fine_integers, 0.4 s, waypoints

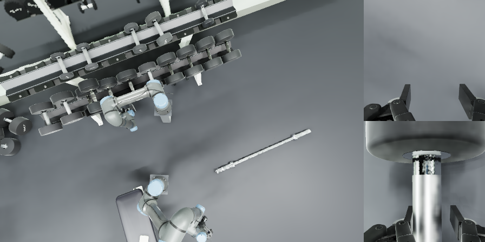R 485 -412 53, 5 -52 -85, -44 75 -49, 47. L -388 653 381, -10 -14 -98, 58 80 -17, 62. Camera -195 158 2266, 1 -21 -98, -100 -3 0
48478,-41218,5337,6931,-28756,8226,4684,-38761,65256,38112,-9462,-29329,2573,6187

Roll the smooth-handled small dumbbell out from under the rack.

47689,-39525,5767,6936,-28789,8163,4575,-38763,65238,38113,-9452,-29328,2469,6180
